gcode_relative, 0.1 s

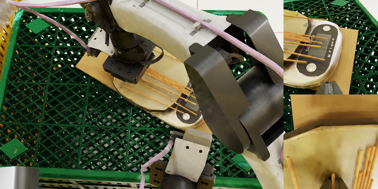R 323 57 56, -4 -4 -100, 88 -47 -2, 2. L 174 -49 89, 88 -26 -39, -28 -96 1, 0. Camera -1 -7 737, 38 7 -92, 3 -100 -6

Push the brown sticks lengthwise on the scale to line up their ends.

T1 G91 G1 X-1.5 Y-0.2 Z-0.1 A-0.2 B0.3 C0.1 S16.8
T2 G91 G1 X0.0 Y0.4 Z-0.4
